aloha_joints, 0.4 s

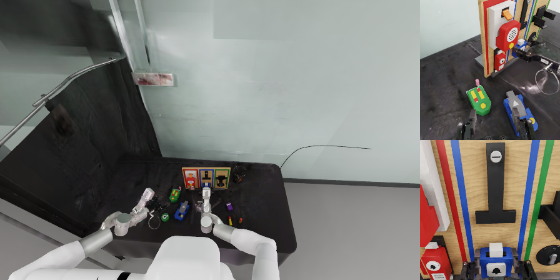R joints 46 15 -90 -72 56 -19 -59, 568 -5 86, 99 8 -15, 8 -100 0, 46. L joints -2 84 33 -120 -65 5 3, 417 224 154, 72 -48 -50, -56 -83 0, 57. Camera -41 -64 1186, 67 5 -74, 8 -100 1
[-0.032, 1.459, 0.584, -2.102, -1.141, 0.095, 0.060, 0.81, 0.799, 0.264, -1.567, -1.255, 0.980, -0.334, -1.028, 0.65]

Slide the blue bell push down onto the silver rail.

[-0.032, 1.459, 0.584, -2.102, -1.141, 0.095, 0.060, 0.82, 0.795, 0.259, -1.568, -1.241, 0.977, -0.344, -1.023, 0.45]
